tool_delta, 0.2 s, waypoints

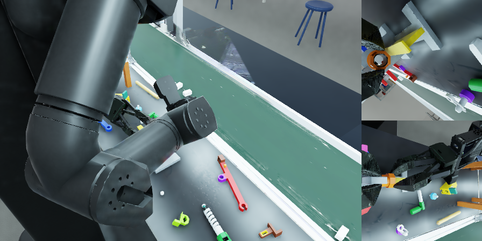R -75 592 622, -42 71 57, 81 0 59, 12. L -113 646 668, 80 39 -45, 57 -70 42, 33. Camera 717, 0 66 75, 100 0 0

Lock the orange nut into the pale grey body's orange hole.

R500500500500500500488 L499500502500500500467
